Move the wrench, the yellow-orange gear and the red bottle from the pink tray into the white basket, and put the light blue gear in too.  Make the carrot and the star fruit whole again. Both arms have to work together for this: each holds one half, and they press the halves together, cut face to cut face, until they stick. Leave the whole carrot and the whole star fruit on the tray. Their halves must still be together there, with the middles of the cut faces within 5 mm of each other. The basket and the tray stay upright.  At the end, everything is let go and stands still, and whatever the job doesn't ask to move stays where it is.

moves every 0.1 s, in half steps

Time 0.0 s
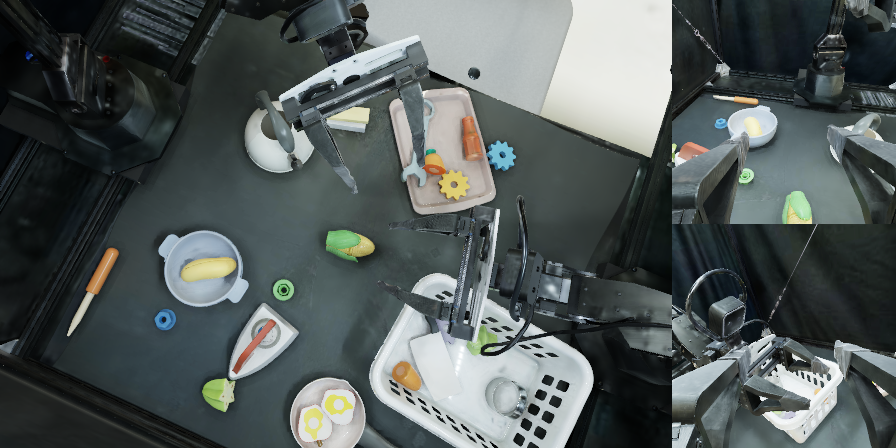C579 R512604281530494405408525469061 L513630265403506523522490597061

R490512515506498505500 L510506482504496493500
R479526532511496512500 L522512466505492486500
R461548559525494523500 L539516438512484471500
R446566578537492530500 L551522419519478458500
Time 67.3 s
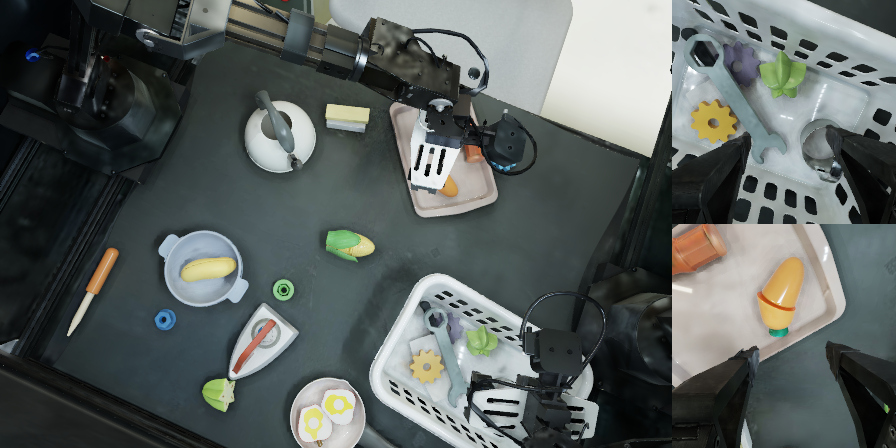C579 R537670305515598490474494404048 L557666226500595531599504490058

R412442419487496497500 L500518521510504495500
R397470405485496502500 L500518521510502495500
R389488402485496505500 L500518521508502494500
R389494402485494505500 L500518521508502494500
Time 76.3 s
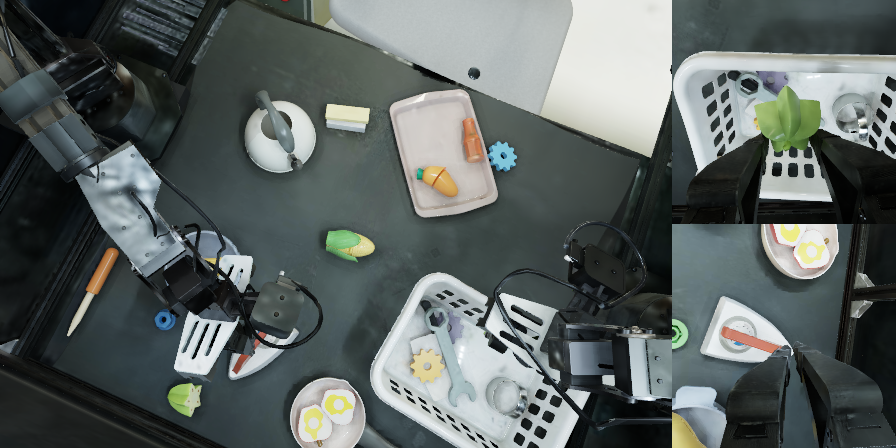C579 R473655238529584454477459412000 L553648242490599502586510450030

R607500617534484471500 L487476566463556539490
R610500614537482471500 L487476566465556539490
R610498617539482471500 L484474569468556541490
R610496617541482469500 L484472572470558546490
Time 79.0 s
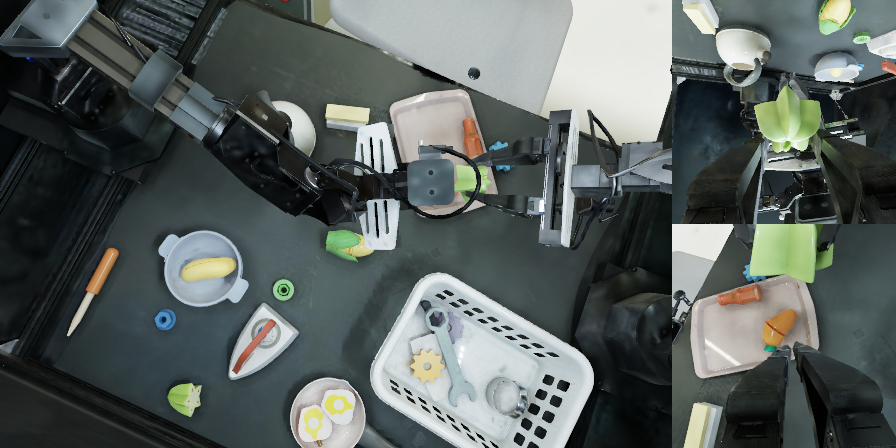C579 R530649292570568521507523403000 L541634290420558514490510401030

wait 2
R475502483496504502540
R450508466493506502540
R412516440486508504540
R383522418480510504524
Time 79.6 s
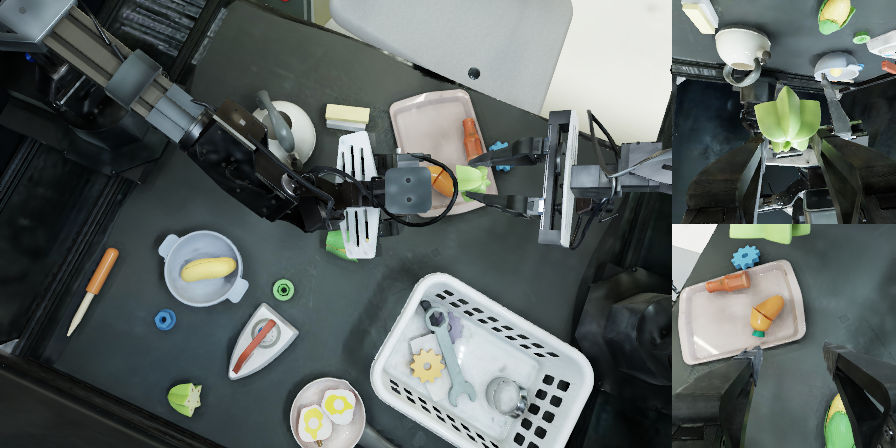C579 R524650288570569517505519402044 L540634290420558514490510401030

R367526409475510504511
R360526408472508504500
R360528410469506507500
R360530413466504508500
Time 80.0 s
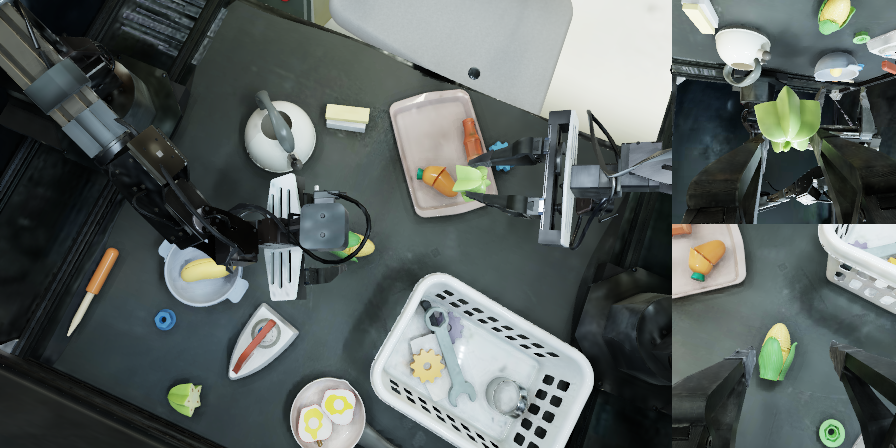C579 R499653270569573500502498400054 L540634290420558514490510401030

R362532415465504509500
R361530416465504512500
R359532417467504513500
R359532417465502515500
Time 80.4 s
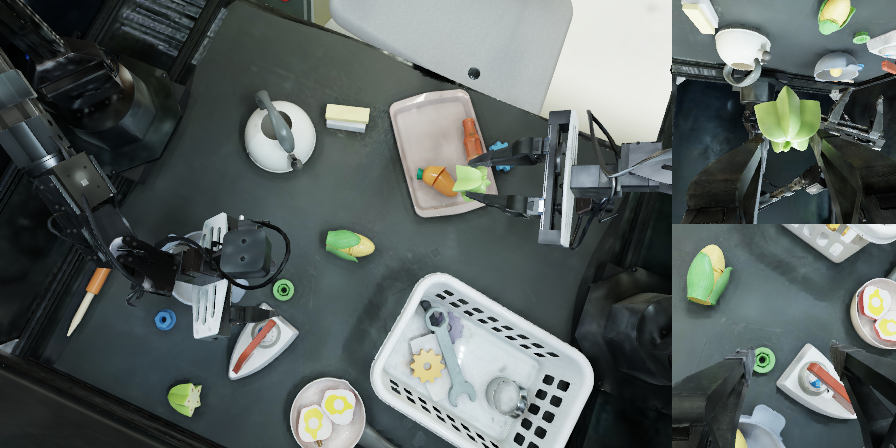C579 R479656255565574484503477403054 L540634290420558514490510401030

R361538419470502519500
R361544422474504520500
R362540417474504520500
R362532412474506520500
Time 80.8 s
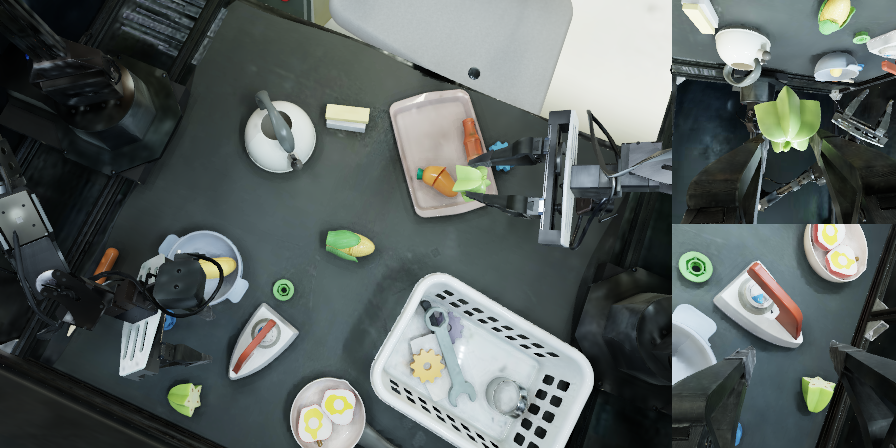C579 R453660238556576466508455411054 L540634290420558514490510401030

R369530416478508518500
R378528418483508517500
R410532439491504513500
R438536458498504509500
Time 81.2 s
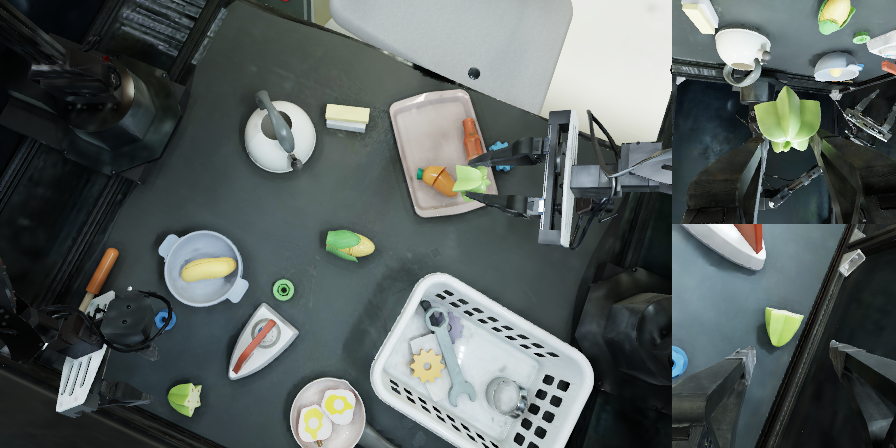C579 R435664225548576457510446416054 L540634290420558514490510401030

R469528481
R484518494
R492510500
R492508500
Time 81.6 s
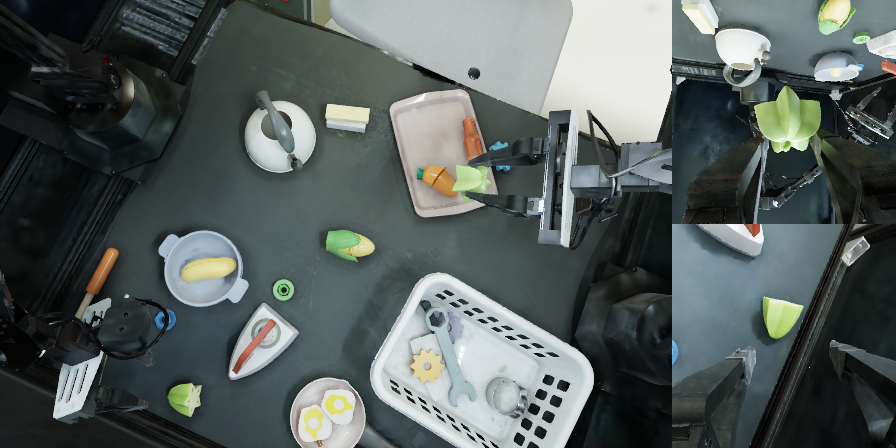C579 R433666223547577457510446416054 L540634290420558514490510401030

R492510500
R492508500
R492510500
R492510500
R492510500
R492508500
R492508500
R493506502
R494506500
R494506500
R494506500
R494504500
R494504500
R496504502
R496504502
R496504502
R497504500
R497504500
hold
R497504503
hold
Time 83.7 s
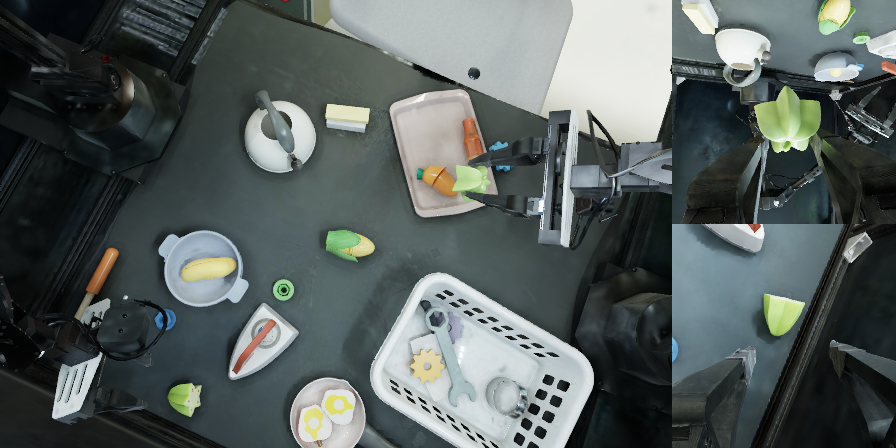C579 R432667223547577457510447416054 L540634290420558514490510401030

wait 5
R510512495507508495500 L481502494493498505490
R522522490515518492500 L461504487486494509490
R533540478522528487500 L433514470473490519490
R542550471523530486500 L414520461462490525490
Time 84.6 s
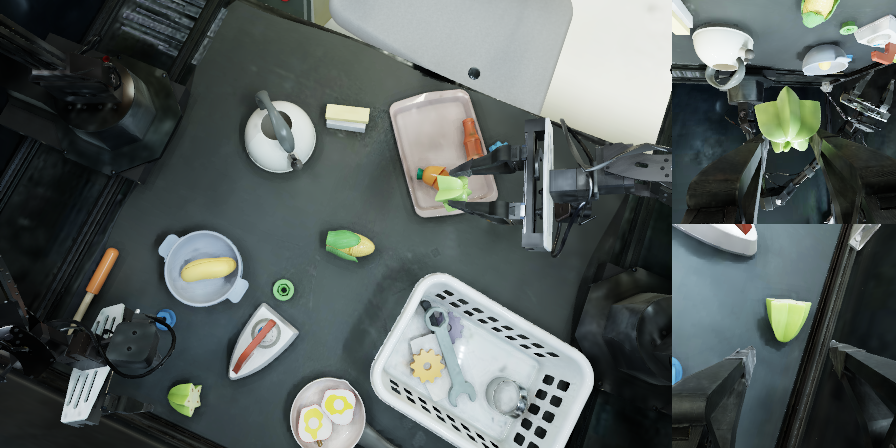C579 R434672221545579459495456410054 L533638286416554504493498400030

R539552468514520491500 L420528466464494522490
R537544471504508496500 L432530477472498513490
R528532477 L447532487483500507490
R523522480 L454530494495502503490
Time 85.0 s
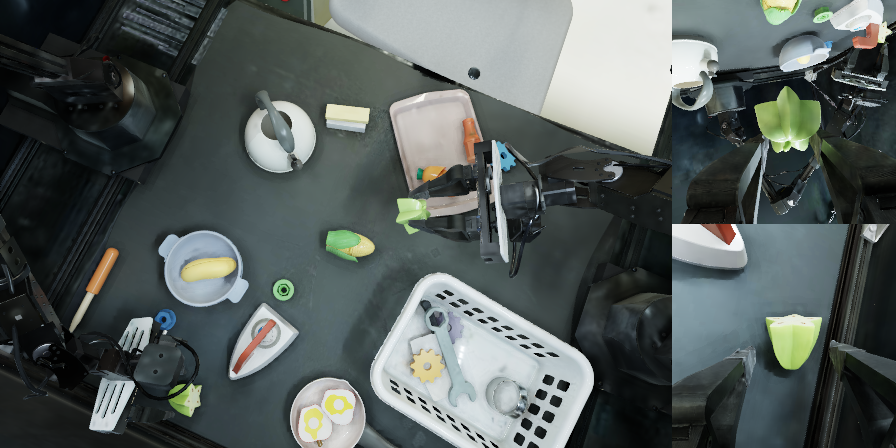C579 R439681217545580459488460409054 L523645281413549495496483402030

R515508486497500500460 L470514500
R512500492497498500460 L485500502
R510494495497498500460 L492490506
R510494495499498499472 L493488505
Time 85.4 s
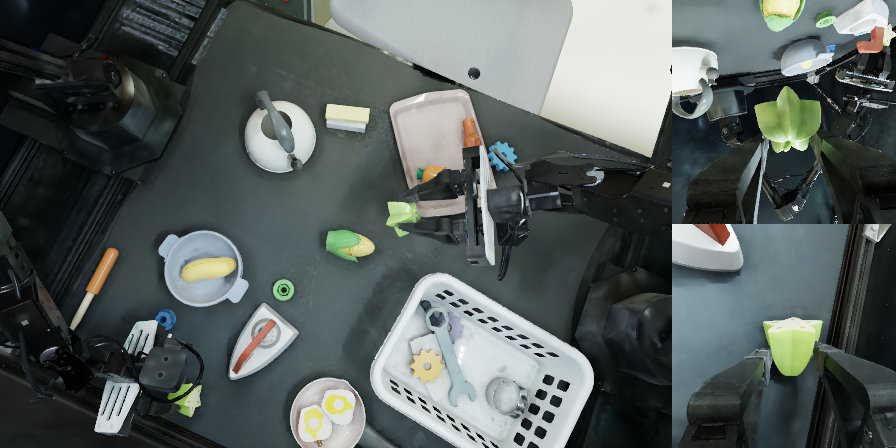C579 R440682216545580459487460409029 L521648281413549495495482402030

R510494498500498500472 L495490503
R508494497499498501472 L495488503
R510494498 L495488503
R508494497 L495488503
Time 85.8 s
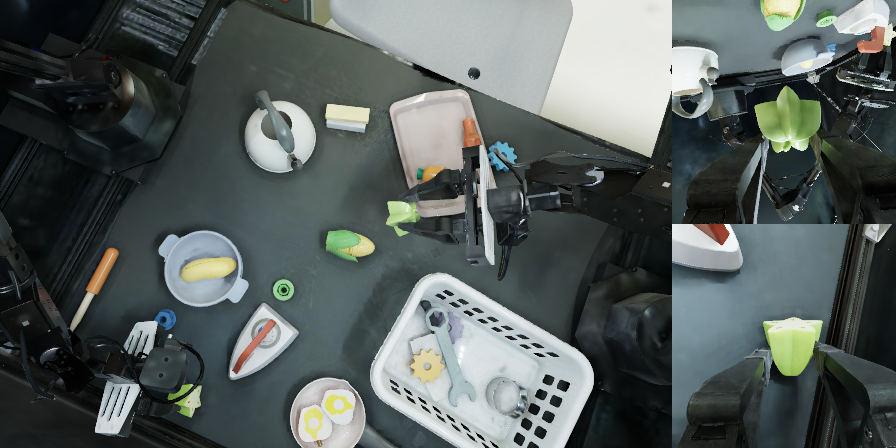C579 R440682216544580459488460409029 L521648281413549495495482402030

R510494498 L495488503
R510494498 L495488503
R500470506 L496490502
R492446515499500499490 L497492500
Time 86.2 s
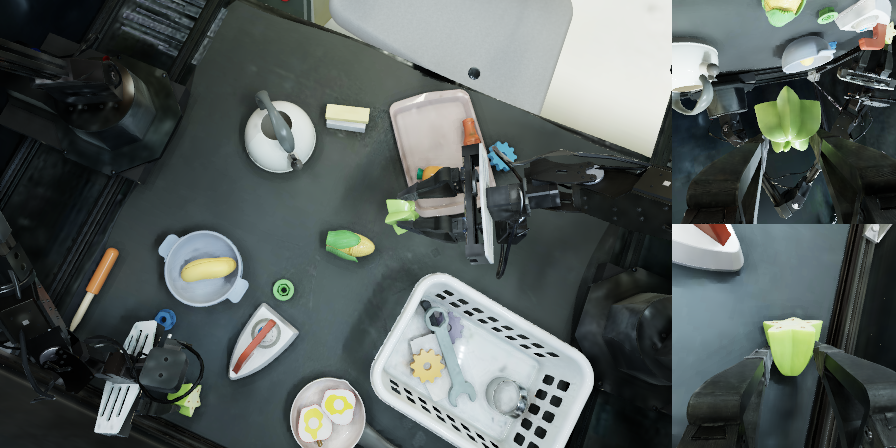C579 R440680216544580459488460409029 L520647282413548496495483402030

R515408537493498493490 L499496499
R537386557491498486490 L499496499
R570388578492494479490
R593398591491488474490
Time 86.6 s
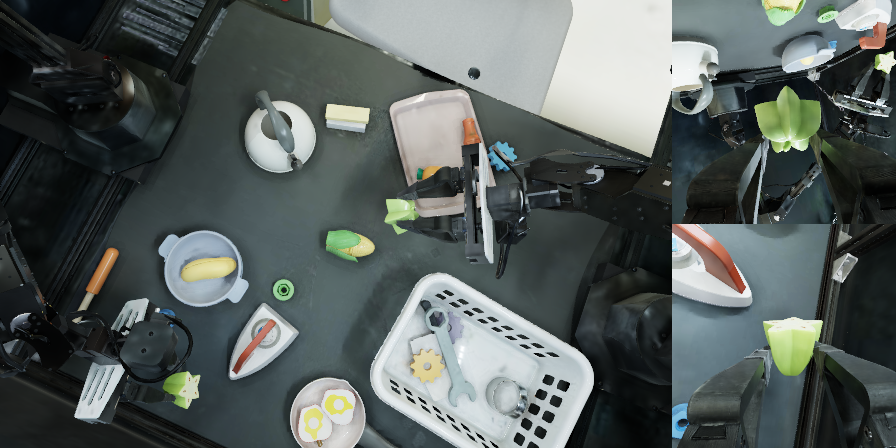C579 R446662225552573455485456411029 L520647282412548496495483402030

R610430606503484470490
R613456611511482470490
R619480619518480471490
R619492622522478472490
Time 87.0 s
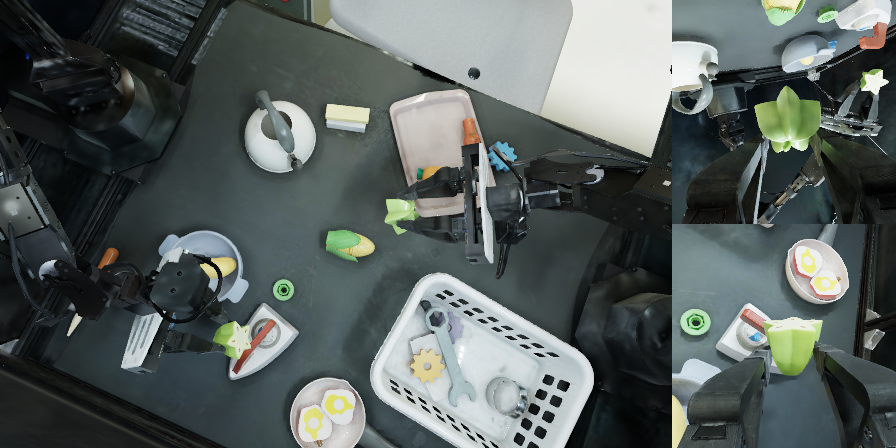C579 R462655240566566463487462408029 L520647282412548496495483402030

R619504622527476473490
R616510622530476476490
R615508621528474477490
R615508624530472478490
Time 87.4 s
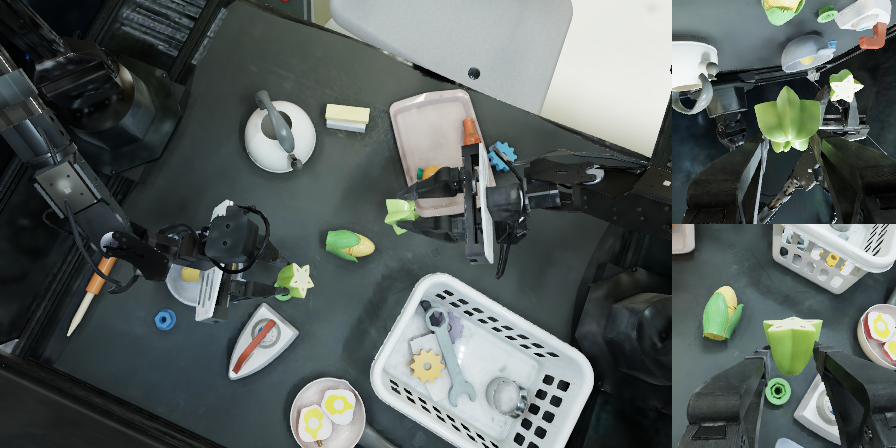C579 R486655262581557486497481402029 L520647282412548496495483402030

R610518614530472484490
R605532604529474488490
R586528574524480492490
R571520550517484493490
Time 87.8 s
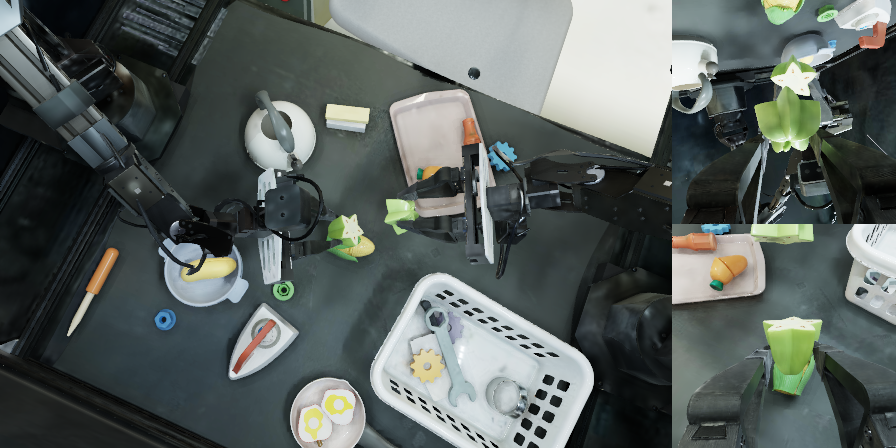C579 R501659278585553505509496400029 L520647282412548496495483402030

R554496524507492495490
R546478509
R530476505
R516488503
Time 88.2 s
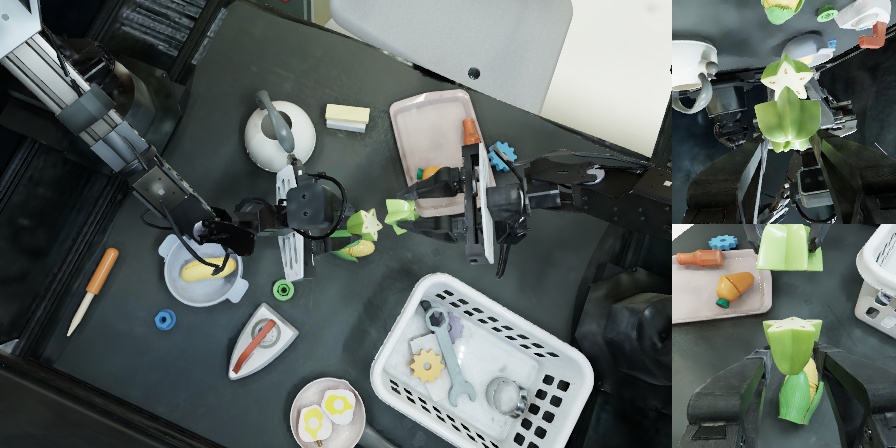C579 R508658280585551509511498401029 L520647282412548496495483402030

R509492502
R507494504
R506496505
R506494505
R506494505
R506494505
R506494505
R506494505
R506496505
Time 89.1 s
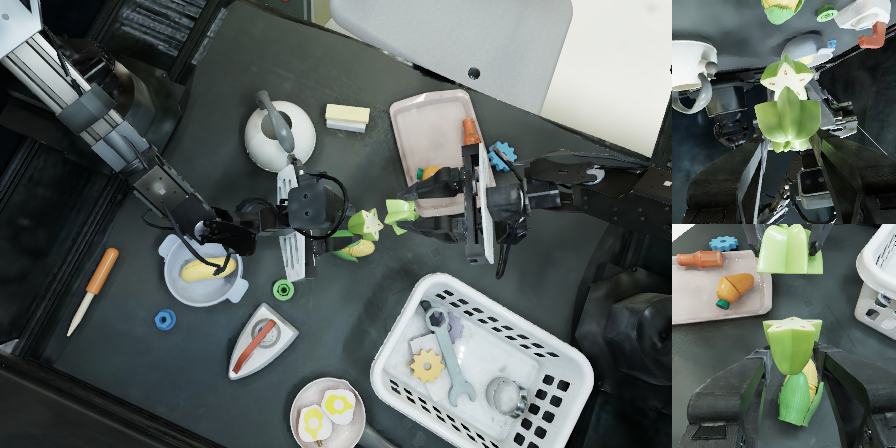C579 R508658280585551509511498401029 L520647282412548496495483402030

R504498504
R503498503
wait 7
R497504503503502500490 L499508501496498502490
R495510509507504501490 L498512506493498502490
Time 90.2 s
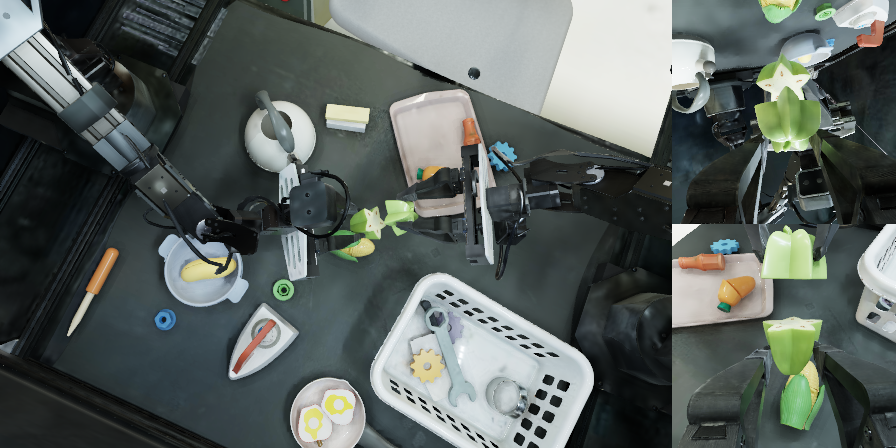C579 R509658280586551509511499401029 L519647281412547494497482402030

R498506509507504501490 L498516506492496500490
R499504510507504498490 L498514509
R502496507 L494514500497498500490
R506490502501502499490 L491514495500496500490
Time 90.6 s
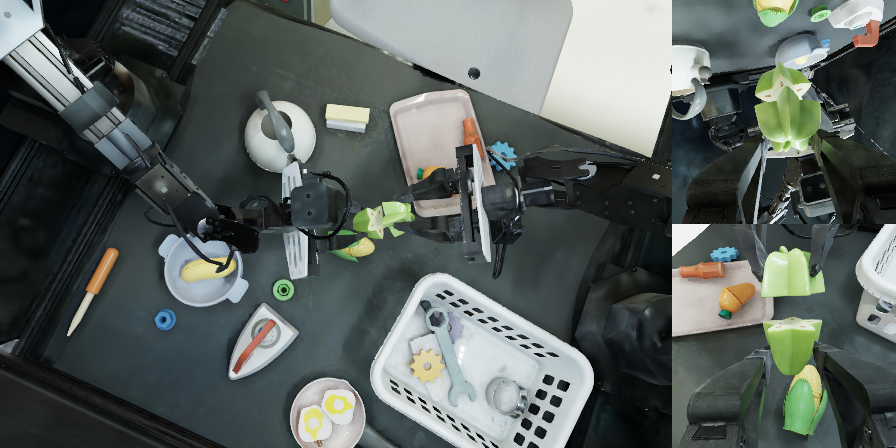C579 R510657281587549508509501400029 L519648281412546492498479402030

R509490502 L488514495
R510486504 L487516494
R511484499 L486516495
R511482502 L486516498
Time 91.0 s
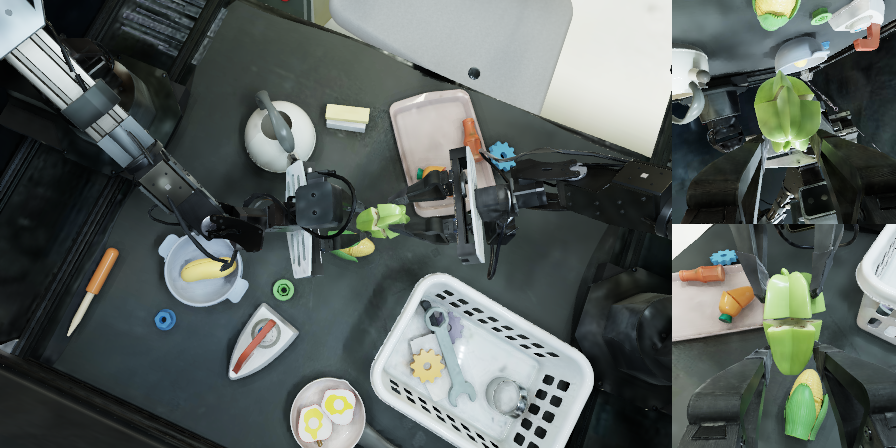C579 R511656281587550508508502400029 L517650281412546491499479402030

R514482502 L483514495
R519476503 L483514495
R519476503 L486504498
R516478503 L490494505500500503490
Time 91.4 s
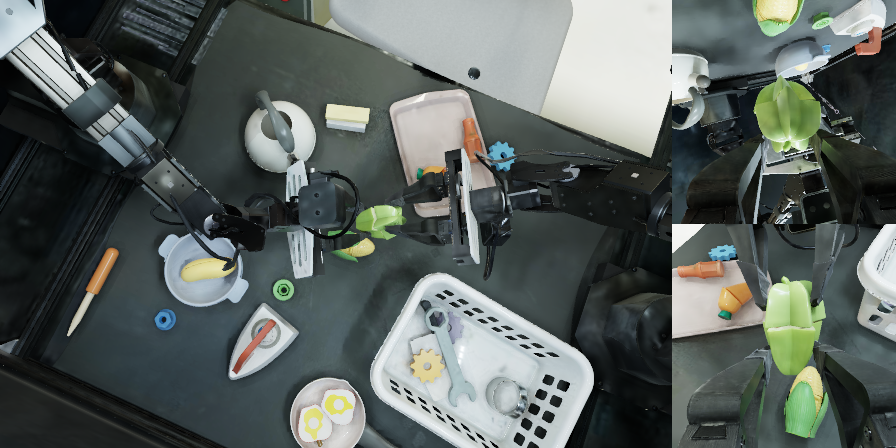C579 R511657281585552508508502400029 L516652281412547491499479402030

R511480502 L495492503
R507484501 L499492504
R503486500500500494490 L503492503500502500490
R503488500 L503492503
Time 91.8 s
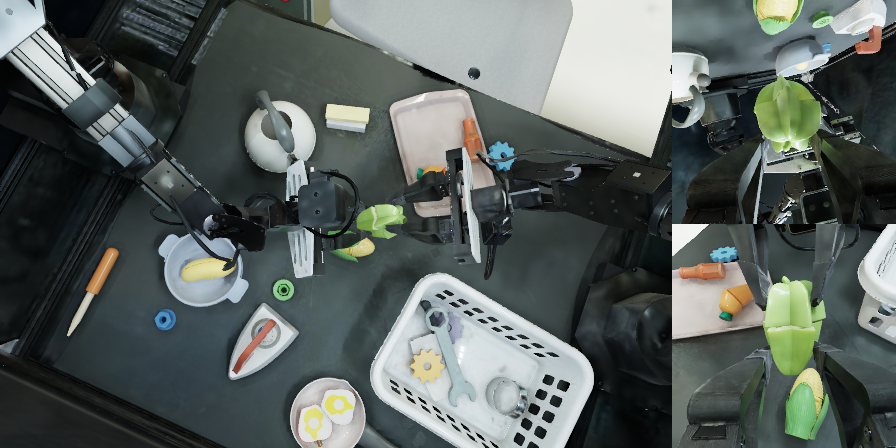C579 R511656281586551508509502400029 L517651281412547491499479402030

R501490501 L502488504
R500492500 L503486505501500501490
R499494501 L503490503
R499494501 L502490504
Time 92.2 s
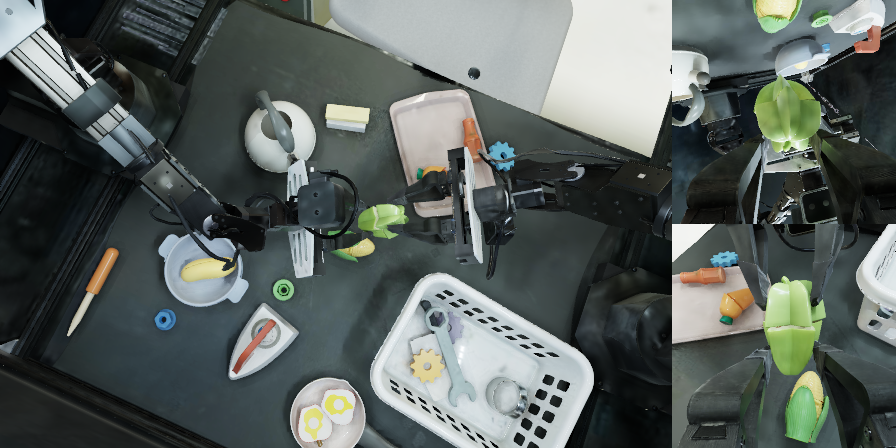C579 R512656281586550508508502400029 L517650281412547491499480402030

R499494501 L502492504
R499496501 L502494504
R499496501 L502494504
R499496501 L500492506
R499496501 L499492504
R499496501 L500494503
R499496501 L500494506
L500496503
L500496503
L499496504
L500498506
L500498506
L500496506500502503519
L502496504500502503519
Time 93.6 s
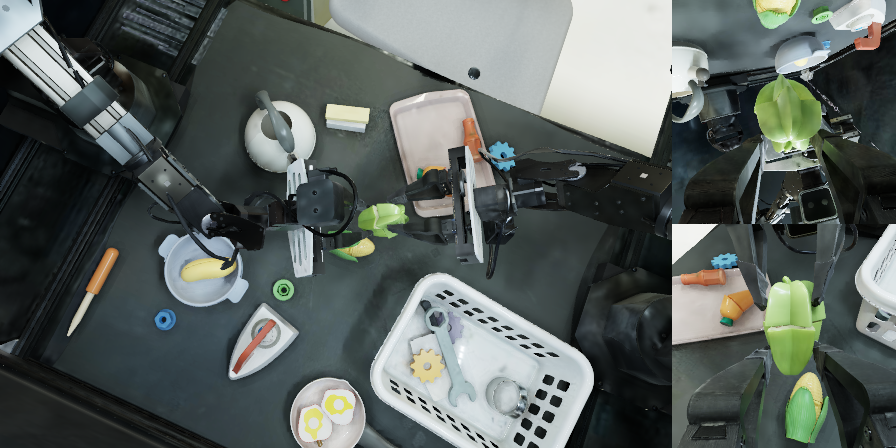C579 R512655281587549508508501400029 L517649281412546492499480402038

L502498504499502501516
L503502503
L526492504
L547482507
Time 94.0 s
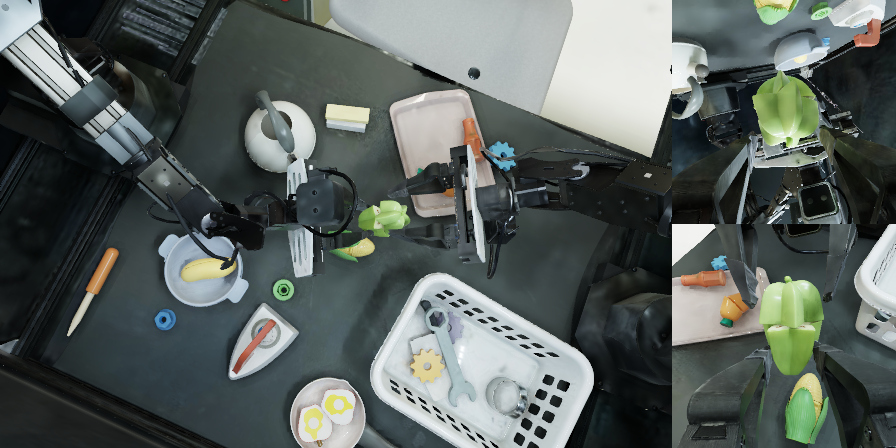C579 R512654281587549508508502400029 L517648281411545492499480402048

L592490529509504492513
L623504545517504483513
R514506520507496504490 L633534570522500472507
R526510540514494505490 L629562580523494462500
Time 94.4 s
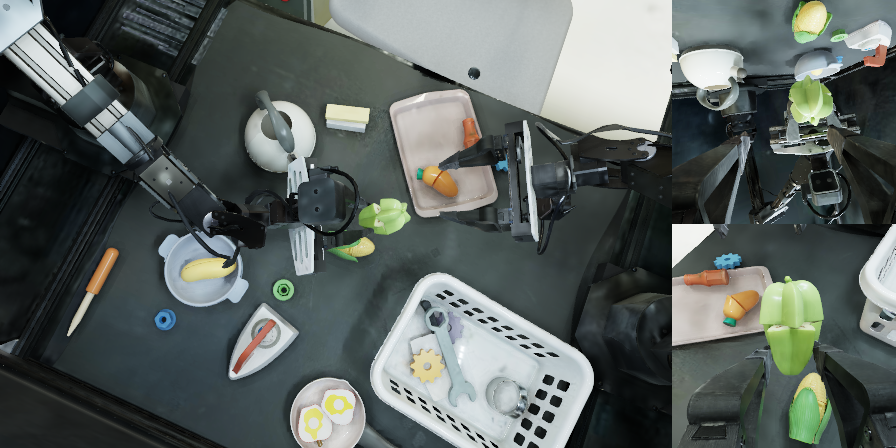C579 R512655283586550510509504400029 L537648291416555498497492400060

R544514571532496512490 L629576583524484452500
R555514589546498517490 L628574585524476446500
R561516603555504525490 L630576586522472442500
R561518606558508531490 L631576584519468439500
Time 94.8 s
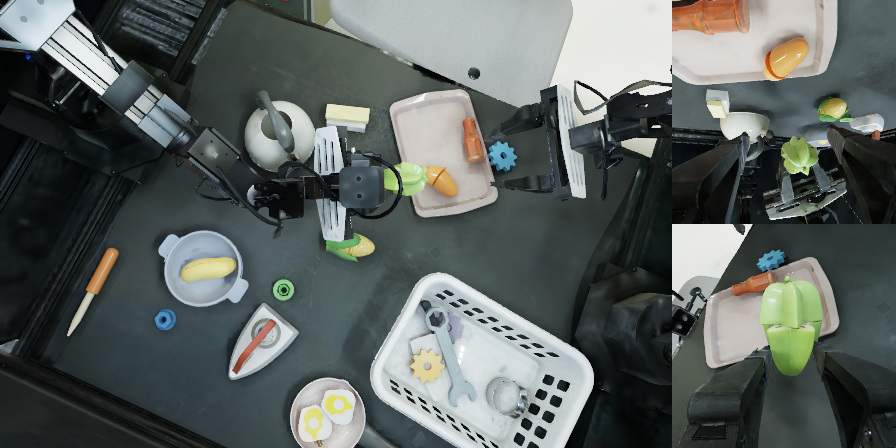C579 R521659300580555525504536407029 L559660305438578497511506401060

R563514604559512533490 L628572576511470443500
R563514604554512535490 L623568569505474446500
R556516590546512533490 L596554551501484460500
R553520579537512530490 L571540534499490475500
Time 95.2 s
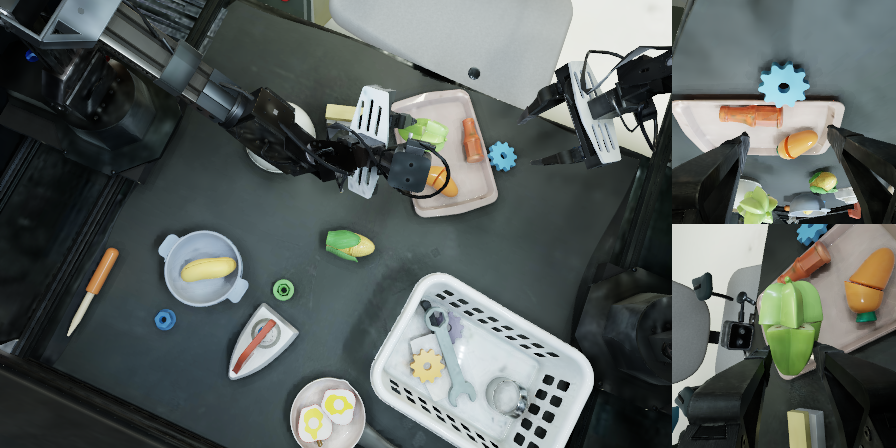C579 R530663319569561539484565426029 L577670316462592493527504404060

R537546546529516531490 L542524519498496487500
R524572521526520534490 L523512510498498493500
R512578511514512523490 L510508504
R507570507505506510490 L506506502
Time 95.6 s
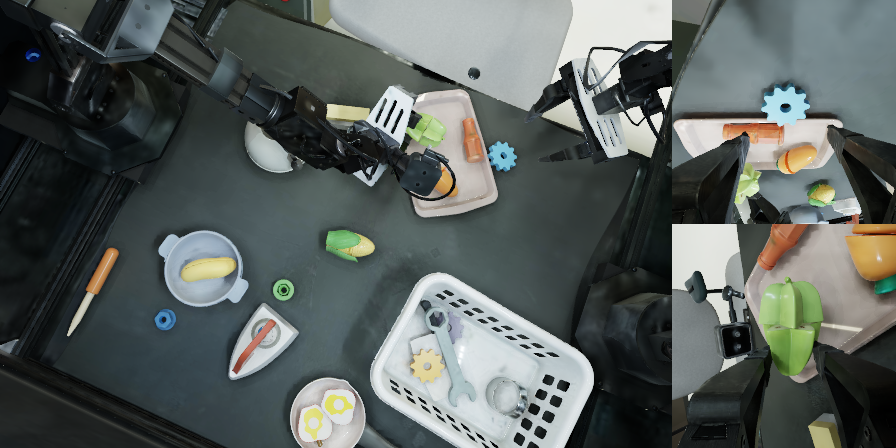C579 R533675325561567542465571438029 L580672317466594492528502404060

R516542512 L506506502
R525522514497500497490 L506506502
R525512517 L506506502
R524514518 L506506502
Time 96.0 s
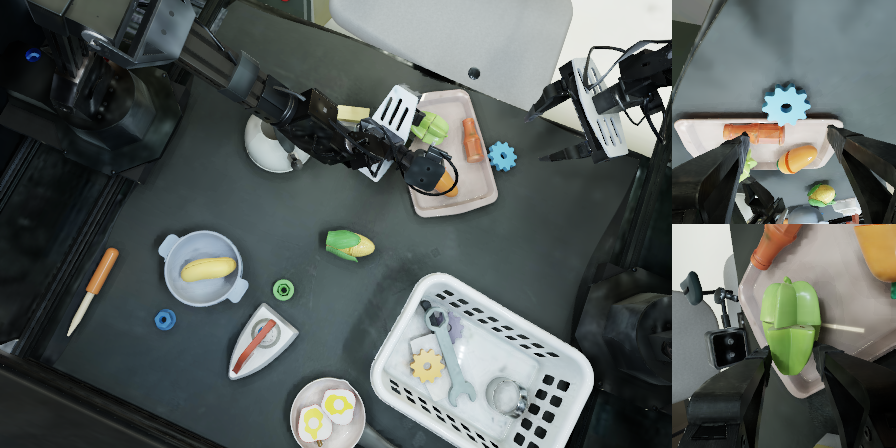C579 R535680328561567542465571439029 L580672317466594492528502404060

R519512514 L507506501
R519506512 L506506502
R515506508499500499520 L506506502
R509504505499498499520 L507506501
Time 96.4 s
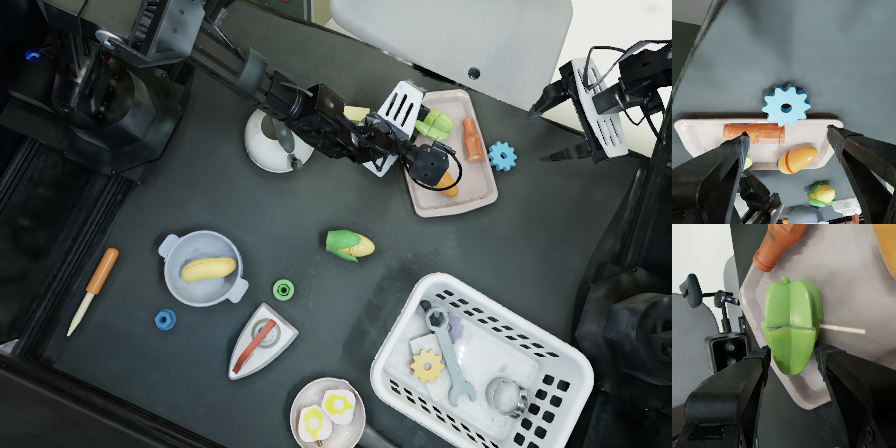C579 R537681331562567542465571439038 L580672317466594492528502404060

R506502502499498499516 L507506501
R508494497 L507506501
R495476482 L506506502
R481460470497502497500 L507506501
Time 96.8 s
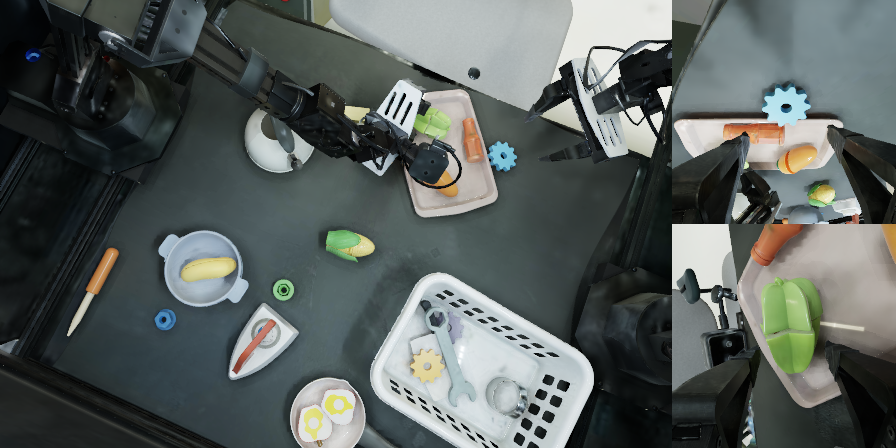C579 R536681331561567543465571438047 L580672317466594492528502404060

R474424463497504497500 L507506501
R471398458497506497500 L504506501
R459396471497506495500 L506506502
R445406483495506493500 L507506501
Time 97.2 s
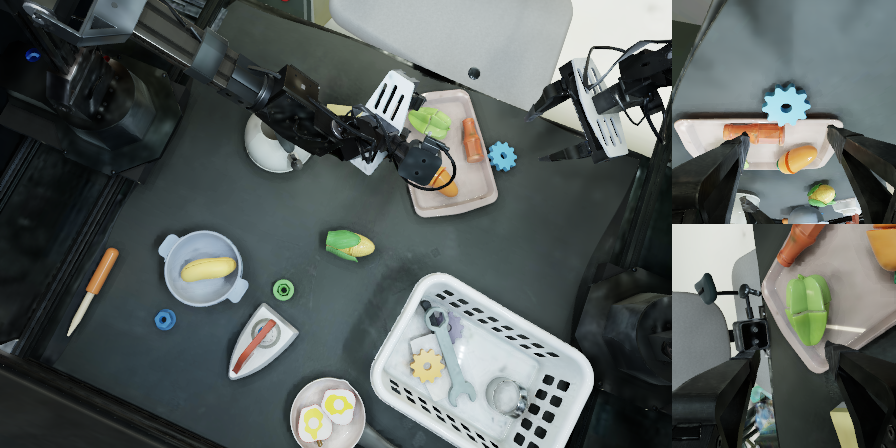C579 R531666327563566541465571439047 L580672317466594492528502404060

R419416492494508495500 L507506501
R399422496496510496500 L506506502
R389424492495514493500 L506506502
R386430492495516490500 L507506501
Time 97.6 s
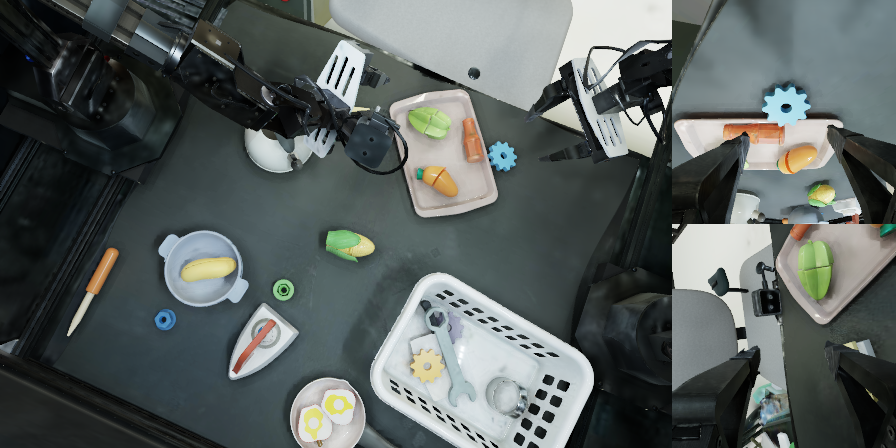C579 R513651327567564536464571440047 L580672317466594492528502404060

R392434495495516488500 L504506501
R398438497494516486500 L504506501
R422454497494512489500 L507506501
R442470496495508490500 L507506501
